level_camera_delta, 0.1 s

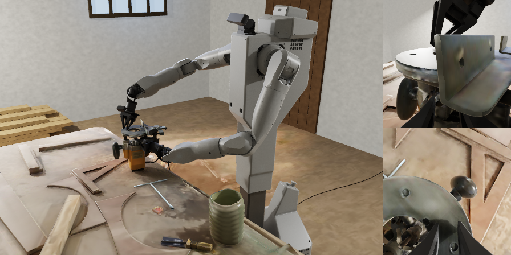R -379 724 1986, -22 86 -47, -91 -1 41, 21. L -284 781 1929, -76 -16 63, 64 0 77, 25. Camera 990, 0 34 94, 100 0 0

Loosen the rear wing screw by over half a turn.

R503507501502500500499 L499500499497518498475
